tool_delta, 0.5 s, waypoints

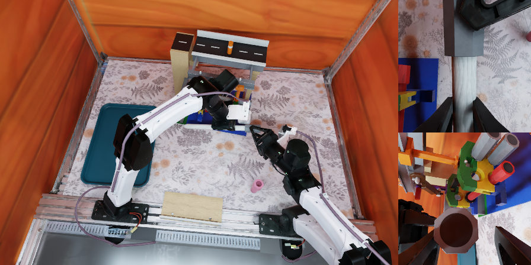R 206 754 402, -53 23 82, 34 94 -5, 51. L 133 760 427, 53 85 -8, -19 2 -98, 19. Camera 940, 1 88 47, 100 -2 0

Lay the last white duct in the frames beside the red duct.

R505488502504501500501 L500500500500501501481
